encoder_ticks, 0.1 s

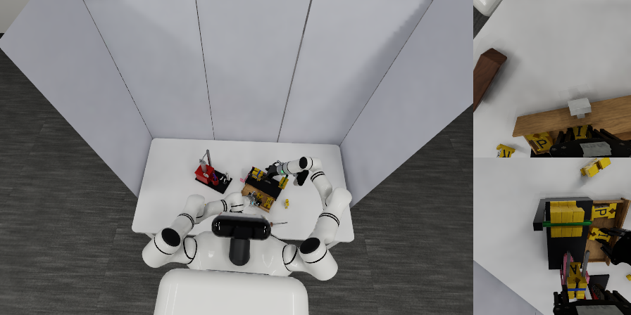R joints 53 88 -125 -48 97 56 126, 472 -114 175, 23 49 -84, -90 44 2, 50. L joints -62 -129 147 40 -27 -33 -222, 384 -82 27, 41 -33 -85, 62 79 0, 24. Camera -151 -2 1458, 48 3 -88, 7 -100 0
2647,3049,629,1505,3157,2682,3481,50,1345,580,3724,2506,1736,1670,-483,24

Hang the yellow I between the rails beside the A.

2647,3049,629,1505,3156,2682,3481,50,1346,583,3724,2512,1736,1668,-484,12
